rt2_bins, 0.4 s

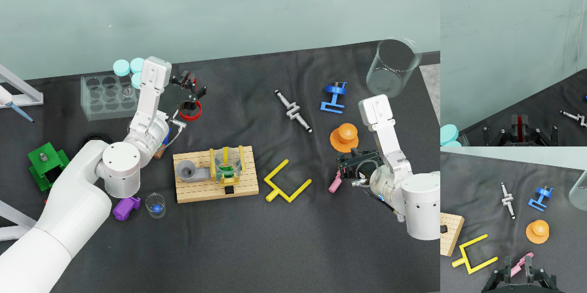R 499 -221 144, 68 14 -72, 22 -98 1, 20. L 679 70 184, 84 -48 -26, -50 -87 -1, 6. Camera 86 69 1083, 44 -5 -90, -11 -99 0

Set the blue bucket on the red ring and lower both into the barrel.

0 168 124 110 128 127 90 184 98 110 152 128 124 164 255
